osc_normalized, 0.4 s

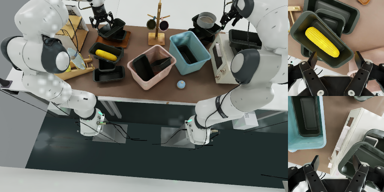R 508 -481 374, -4 -9 -100, 40 -91 6, 75. L 486 307 311, -8 -4 -100, 46 -89 0, 80. Camera -272 -10 951, 41 3 -91, 8 -100 1

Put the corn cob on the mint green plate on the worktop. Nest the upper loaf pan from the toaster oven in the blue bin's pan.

[-0.167, -0.267, 0.017, -0.059, -0.085, 0.455, -0.45, -0.135, -0.001, -0.166, 0.093, -0.102, 0.413, -0.66]
